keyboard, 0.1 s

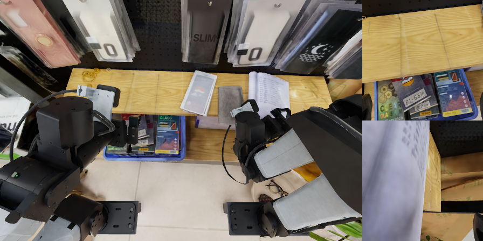R 296 517 229, 72 28 64, 32 -94 5, 90. L -163 419 195, 14 65 75, 98 0 -18, 98. Camera 1000, 0 92 40, 100 0 0

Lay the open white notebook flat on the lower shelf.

R> r3 w1 x18
